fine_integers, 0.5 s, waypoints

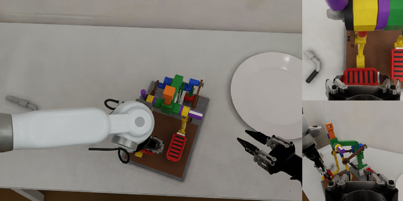R 431 -214 221, 58 72 -37, 72 -67 -17, 34. L 438 51 68, 18 -4 -98, -23 -97 -1, 84. Camera 113 -1 1092, 42 3 -91, 8 -100 0
43113,-21380,22111,-20715,-7704,-12900,3426,43779,5089,6758,30912,-3649,2848,8377

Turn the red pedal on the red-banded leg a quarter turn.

43154,-21394,22118,-20735,-7681,-12883,3506,43581,5102,6676,30925,-3656,2785,8940
